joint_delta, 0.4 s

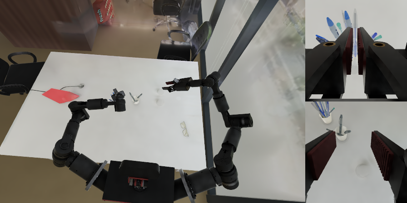R joints -37 47 85 -90 83 84 -17, 609 -88 362, 31 68 -67, 91 -43 -1, 47. L joints 19 63 -33 -94 -40 111 -110, 592 316 185, 50 31 -81, 58 -82 5, 5. Camera -91 -42 1367, 48 3 -88, 10 -99 2

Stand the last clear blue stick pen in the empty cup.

R506501498509500504496502 L512502506504508487495495
